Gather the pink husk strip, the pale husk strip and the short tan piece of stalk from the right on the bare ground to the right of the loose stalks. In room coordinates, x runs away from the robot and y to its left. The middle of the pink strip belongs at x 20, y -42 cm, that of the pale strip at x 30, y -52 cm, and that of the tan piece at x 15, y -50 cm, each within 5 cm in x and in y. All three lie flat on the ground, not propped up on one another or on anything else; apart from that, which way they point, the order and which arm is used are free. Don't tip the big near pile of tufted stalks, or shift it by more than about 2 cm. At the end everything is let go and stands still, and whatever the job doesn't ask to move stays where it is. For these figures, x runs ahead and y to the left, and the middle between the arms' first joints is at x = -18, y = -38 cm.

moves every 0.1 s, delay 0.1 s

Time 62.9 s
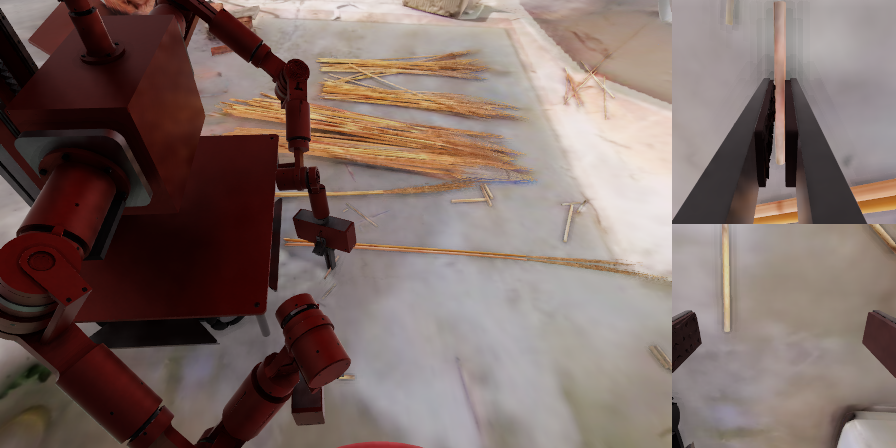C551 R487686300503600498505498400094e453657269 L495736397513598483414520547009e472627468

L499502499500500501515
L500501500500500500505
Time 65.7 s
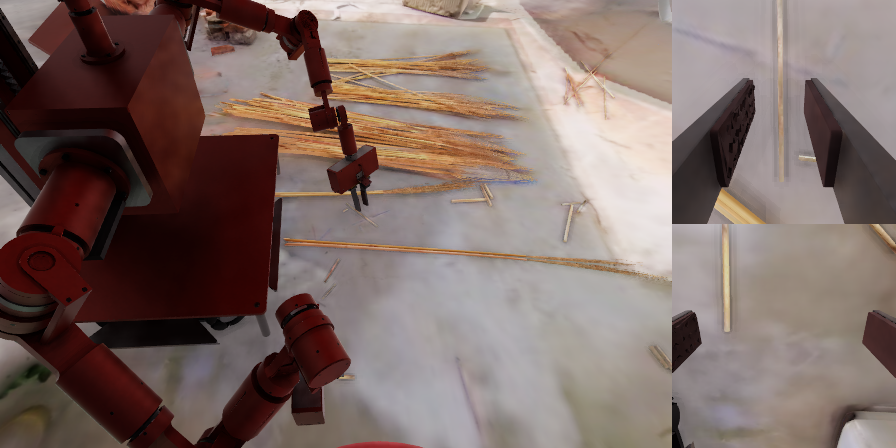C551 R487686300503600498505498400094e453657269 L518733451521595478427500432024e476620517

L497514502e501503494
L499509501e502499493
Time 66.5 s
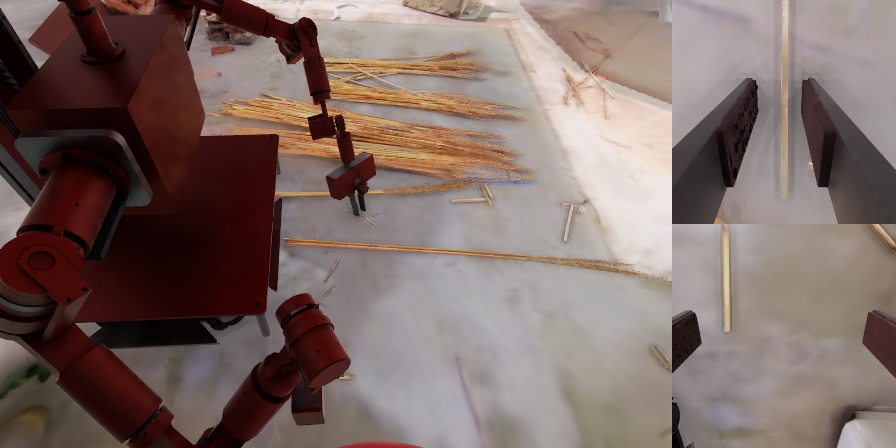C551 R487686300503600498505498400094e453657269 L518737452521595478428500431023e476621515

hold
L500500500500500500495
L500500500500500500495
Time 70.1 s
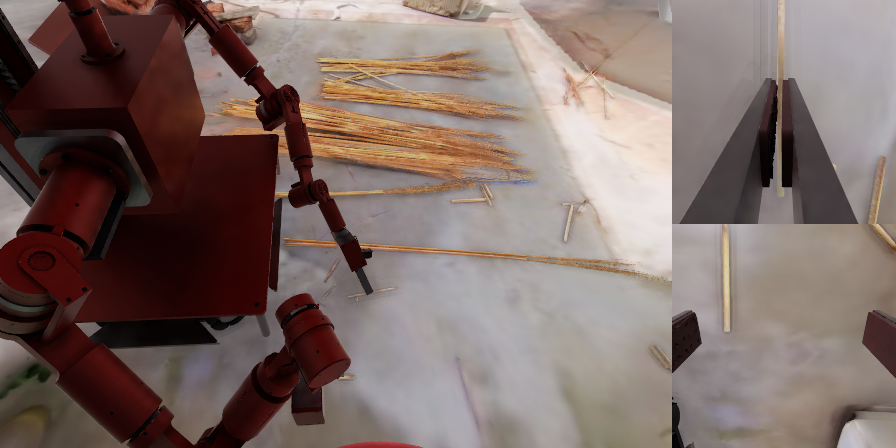C551 R487686300503600498505498400094e453657269 L519734374541574447515437424002e464645471

L500504496500501500515
L501502500500500500515
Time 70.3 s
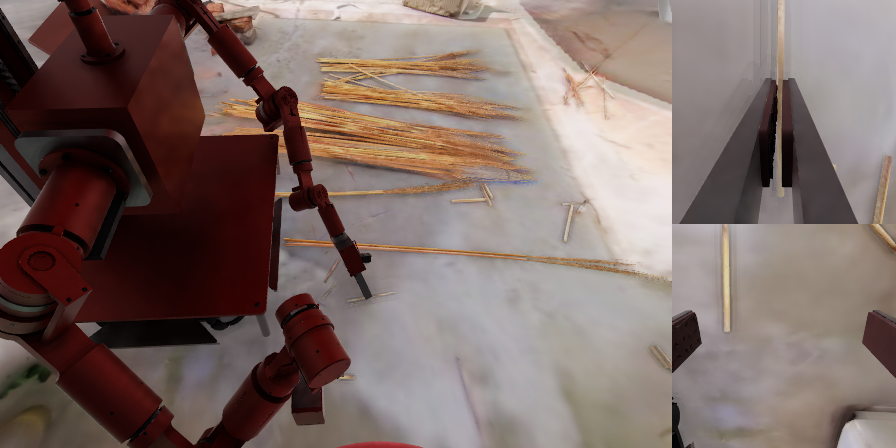C551 R487686300503600498505498400094e453657269 L520735373541574447515437423012e464644468

L500501500500500500505
hold
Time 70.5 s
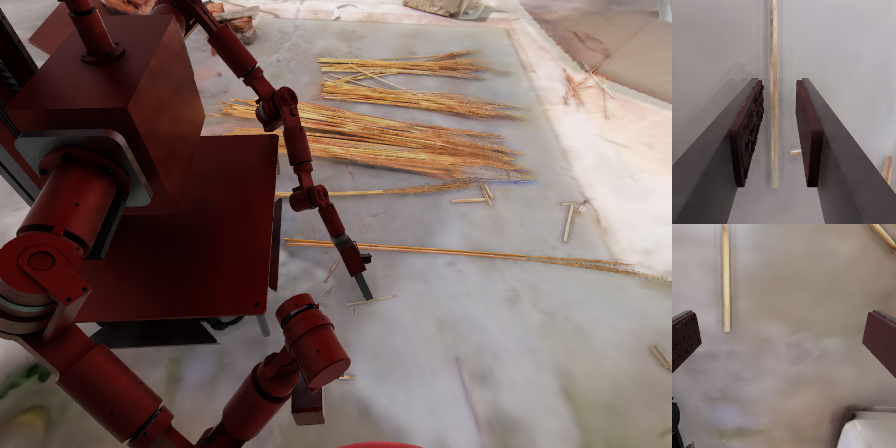C551 R487686300503600498505498400094e453657269 L520735373541574447514437423017e464644468

hold
hold
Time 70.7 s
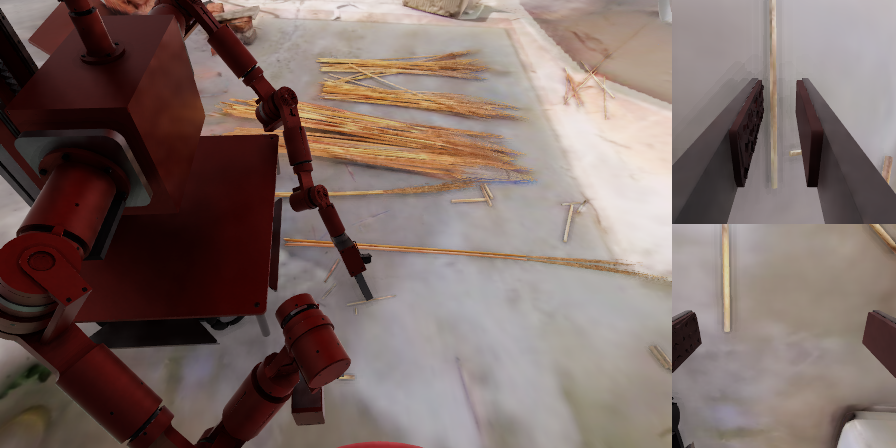C551 R487686300503600498505498400094e453657269 L520735373541574447514437423017e464644469

L497490505
L493480511
L494471526505501503500
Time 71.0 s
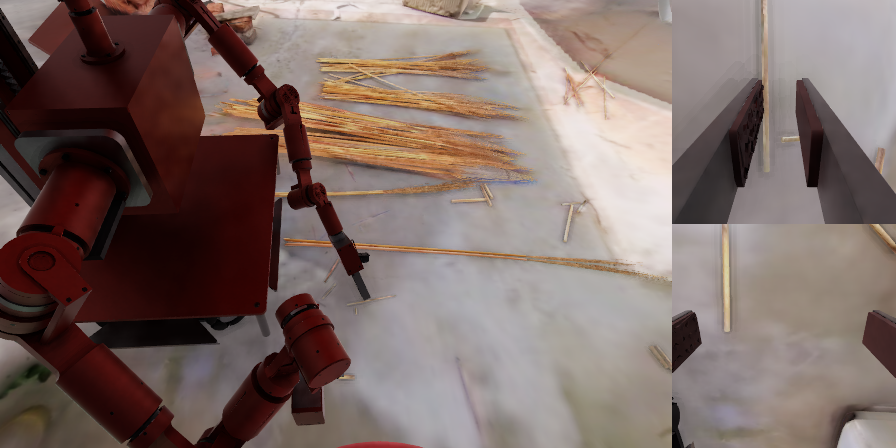C551 R487686300503600498505498400094e453657269 L517729376540575447515438423017e469640475

L494465539510502505500e535439524
L499464547511503506500e531431522
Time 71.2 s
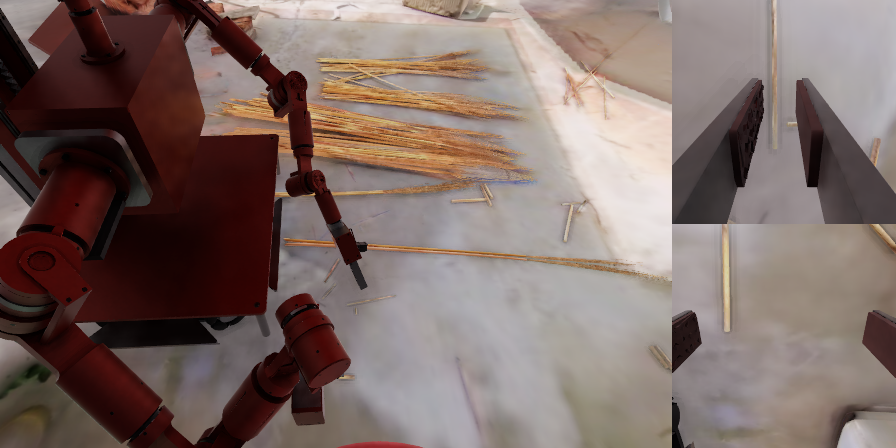C551 R487686300503600498505498400094e453657269 L515723381536579451515443419017e474631479

L503468551512503507500
L505472551510502506500
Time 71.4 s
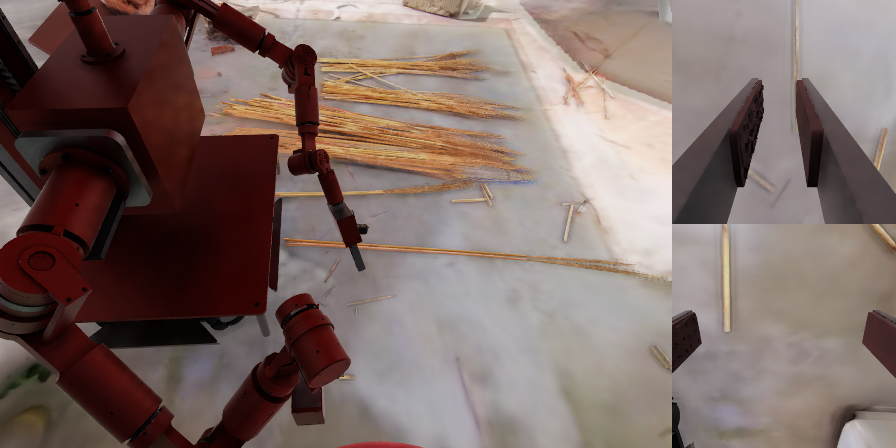C551 R487686300503600498505498400094e453657269 L516715395530586459516453413017e480614484

L507476550508501505500e507470532
L506484538505500503500e503489530
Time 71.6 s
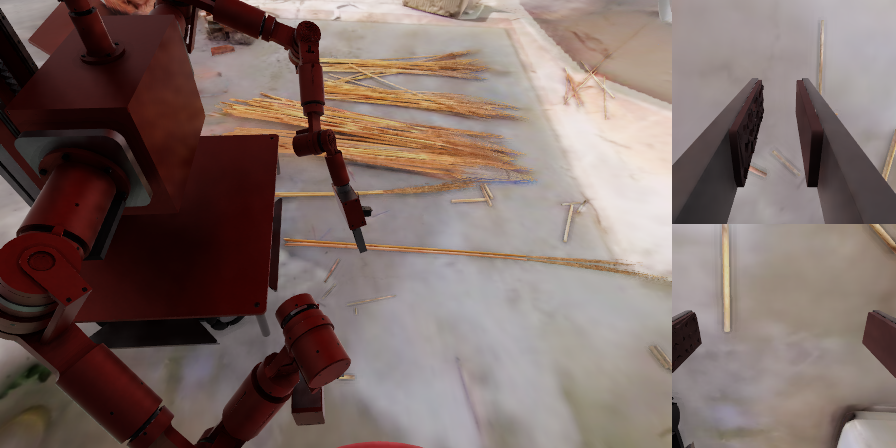C551 R487686300503600498505498400094e453657269 L517712404527589463515459410017e481610489

L504490526502499502500
L503495513
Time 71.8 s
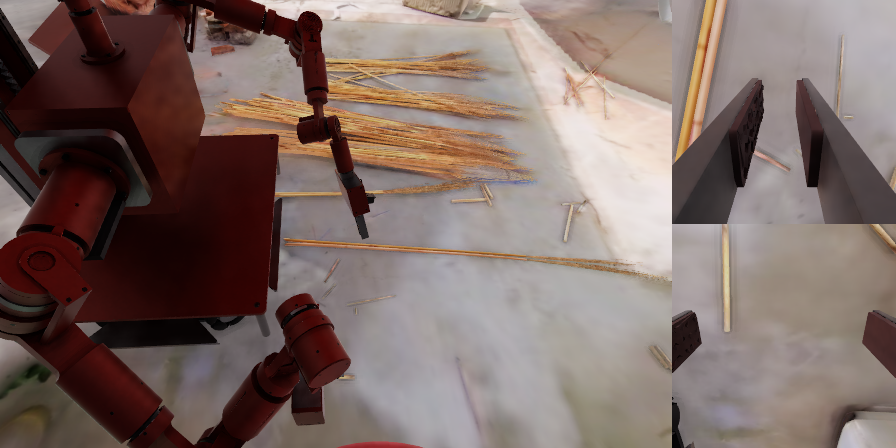C551 R487686300503600498505498400094e453657269 L518709410526590465517460410017e481607494

L502499504
hold
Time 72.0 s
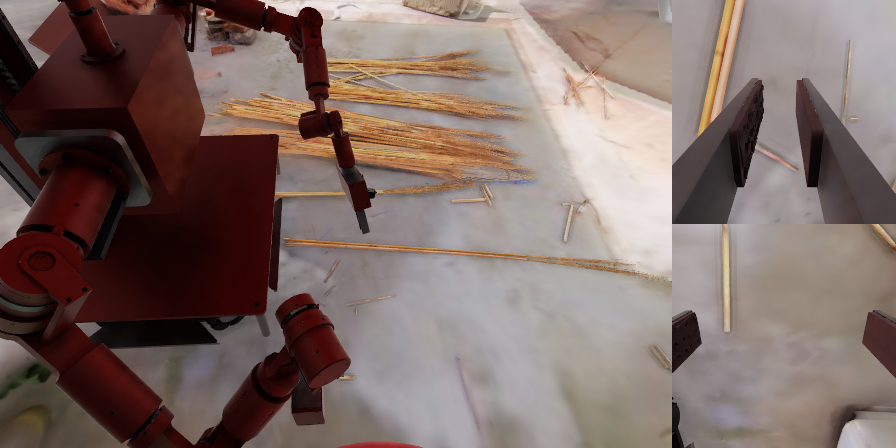C551 R487686300503600498505498400094e453657269 L518709411526590465517461410017e481607495

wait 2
R502508506500501499500
R504517511500502497500
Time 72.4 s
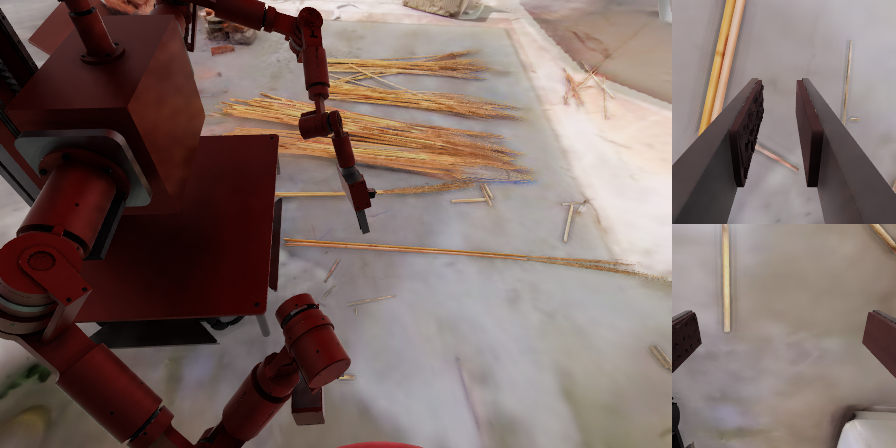C551 R487687300503600498504498400094e452658269 L518709411526590465517461410017e481607495

R506529518501502495500
R507538523501503494500e481515503
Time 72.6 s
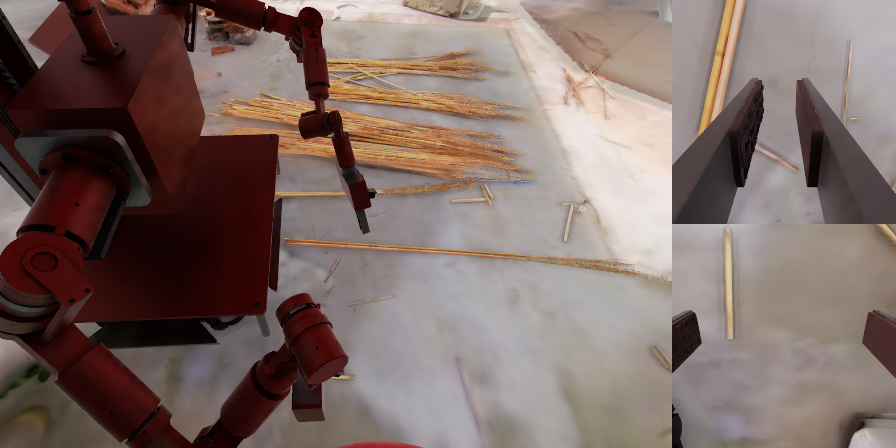C551 R489695305508600499501499400094e448662270 L518709411526590465517461410017e481607495

R508543526500504494472e480516505
R508545527500503494472
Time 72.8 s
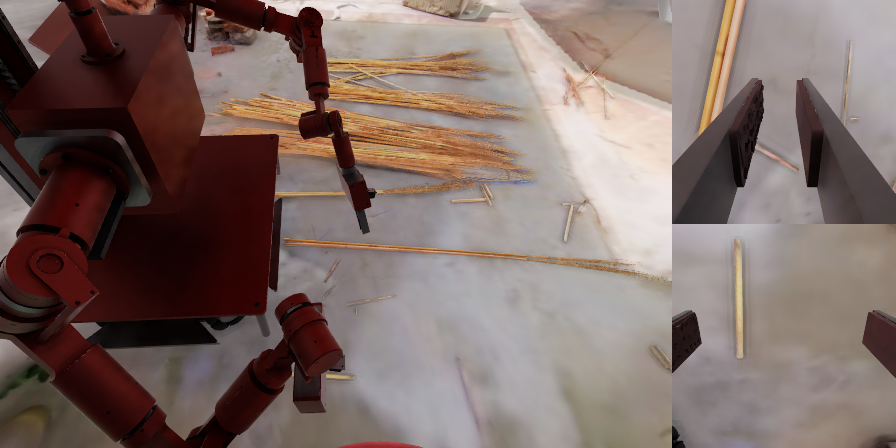C551 R492705311513599499498499400074e444666272 L518709411526590465517461410017e481607495

R508543526501503494470
R507540525501503494479
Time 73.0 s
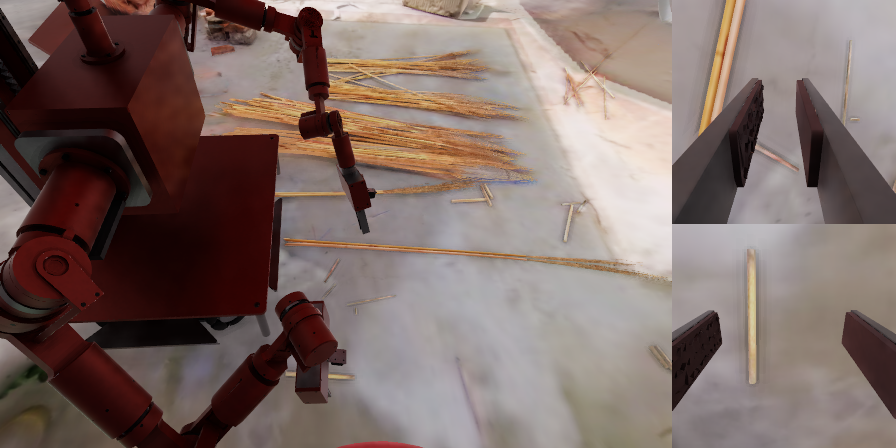C551 R493712315517599499496500400056e440668274 L518709411526590465517461410017e481607495

R505529518500502496492
R503519512500502497500
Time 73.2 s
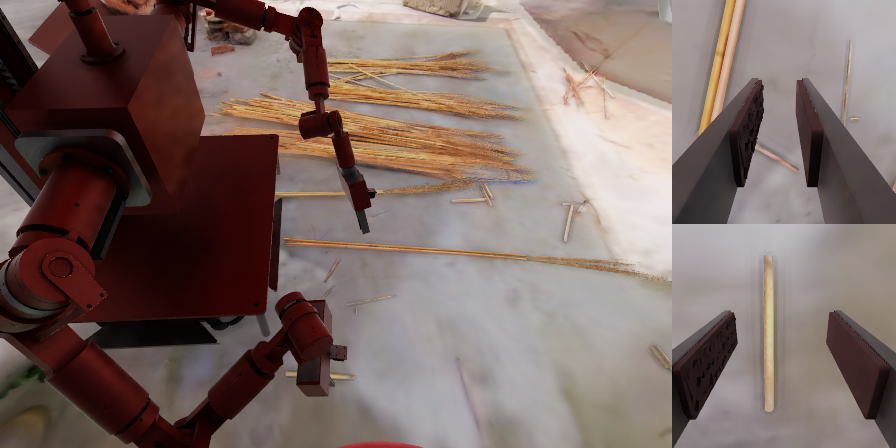C551 R494719320519598499495500400050e437671276 L518709411526590465517461410017e481607495

R501509506
R500502501
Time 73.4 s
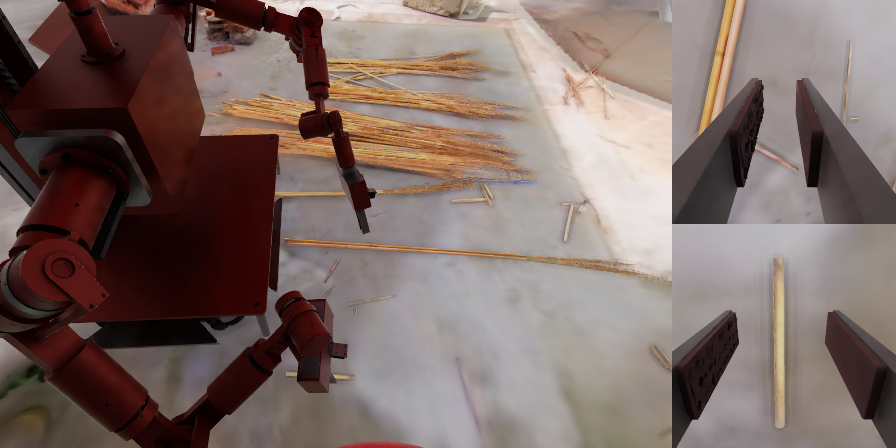C551 R495721321522598499493500400050e436672277 L518709411526590465517461410017e481607495

R500500500
hold
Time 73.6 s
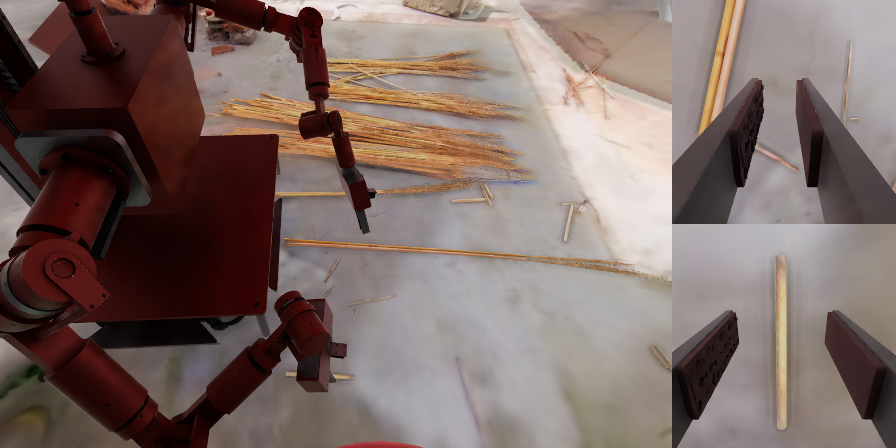C551 R495721321522598499493500400049e436672277 L518709411526590465517461410017e481607495

R497510501500500505484
R495520501500500509484
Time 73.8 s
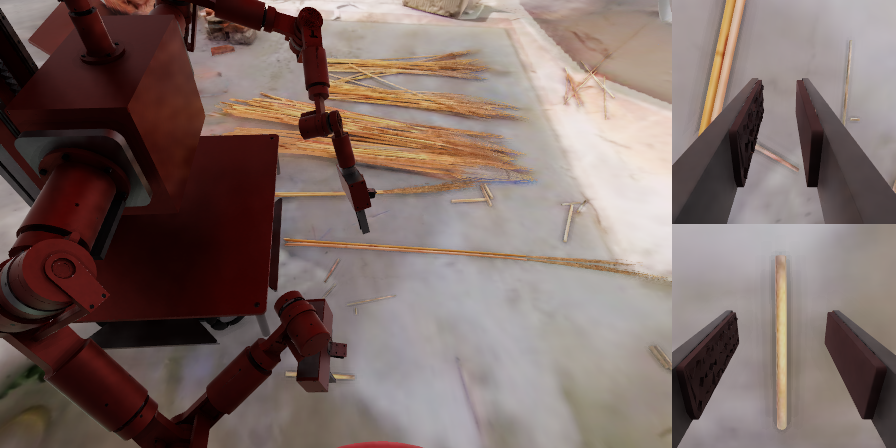C551 R494723321518598498493500400039e436672278 L518709411526590465517461410017e481607495

R496525501500500509487
R496528501501499508491
